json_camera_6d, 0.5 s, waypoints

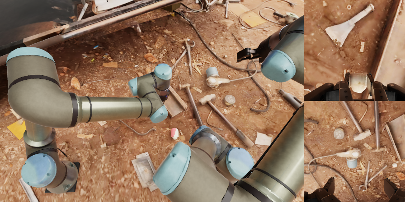R 403 -170 701, -2 6 100, -100 0 -2, 88. L 47 31 990, 0 51 86, 67 -64 38, 33. Camera 936, 0 -52 -86
{"right": {"position": [0.403, -0.170, 0.701], "rotation": [0.003, 0.998, -0.064, -1.000, 0.002, -0.018], "gripper": 0.088}, "left": {"position": [0.047, 0.031, 0.990], "rotation": [-0.747, -0.571, 0.341, 0.665, -0.641, 0.384], "gripper": 0.033}}

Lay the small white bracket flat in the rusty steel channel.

{"right": {"position": [0.403, -0.170, 0.701], "rotation": [0.003, 0.998, -0.064, -1.000, 0.002, -0.018], "gripper": 0.088}, "left": {"position": [0.093, -0.072, 1.055], "rotation": [-0.991, -0.116, 0.060, 0.130, -0.846, 0.516], "gripper": 0.000}}
